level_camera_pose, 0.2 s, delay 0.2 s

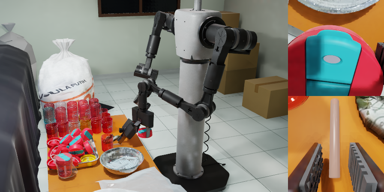R -156 961 1789, -62 77 -16, -25 0 97, 23. L -8 822 1629, 0 100 0, -70 0 72, 79. Camera 987, 0 34 94, 100 0 0
R461740697438577484475500597023 L498705657500600500430500572079

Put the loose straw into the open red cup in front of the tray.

R461741697438577483475501597019 L498705657500600500430500572064
